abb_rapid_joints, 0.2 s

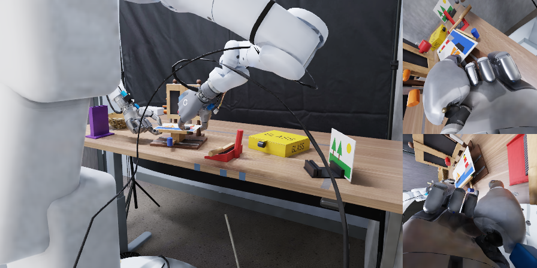R joints -73 -66 -6 -141 -126 43 -29, 341 -81 111, 74 20 -64, 25 -97 0, 37, tips -49 -142 236, -45 -186 236, -20 -146 137, 1 -147 132, 19 -153 122. L joints -10 70 101 -97 -103 37 -10, 442 139 72, 3 -100 -4, -8 4 -100, 0, tips -28 164 225, -28 171 226, -8 146 136, 12 148 131, 31 154 121. Camera -554 -615 336, 85 48 -23, 50 -87 1
T_ROB_R: MoveAbsJ [-72.6,-65.7,-6.4,-141.0,-126.3,43.4,-29.3], vmax, fine, tool0;
T_ROB_R: g_MoveTo 37.3;
T_ROB_R: Set_thumb [-48.8,-142.3,236.4];
T_ROB_R: Set_index [-44.7,-186.0,235.9];
T_ROB_R: Set_middle [-20.3,-145.7,137.0];
T_ROB_R: Set_ring [0.6,-146.8,132.2];
T_ROB_R: Set_little [19.5,-153.4,121.9];
T_ROB_L: MoveAbsJ [-10.2,69.8,101.3,-97.4,-103.2,37.0,-10.0], vmax, fine, tool0;
T_ROB_L: g_MoveTo 0.4;
T_ROB_L: Set_thumb [-27.8,164.2,225.4];
T_ROB_L: Set_index [-28.1,171.3,226.2];
T_ROB_L: Set_middle [-7.9,146.2,136.5];
T_ROB_L: Set_ring [12.5,147.8,130.6];
T_ROB_L: Set_little [31.0,153.5,120.7];

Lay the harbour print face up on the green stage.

T_ROB_R: g_MoveTo 40.4;
T_ROB_R: Set_thumb [-48.8,-142.5,236.3];
T_ROB_R: Set_index [-44.6,-185.7,235.8];
T_ROB_R: Set_ring [0.5,-146.8,132.2];
T_ROB_L: MoveAbsJ [-10.4,69.7,101.3,-97.5,-103.5,37.5,-9.3], vmax, fine, tool0;
T_ROB_L: g_MoveTo 22.0;
T_ROB_L: Set_thumb [-32.7,155.4,230.4];
T_ROB_L: Set_index [-31.1,180.5,230.7];
T_ROB_L: Set_middle [-7.9,146.3,136.3];
T_ROB_L: Set_ring [12.4,147.8,130.5];
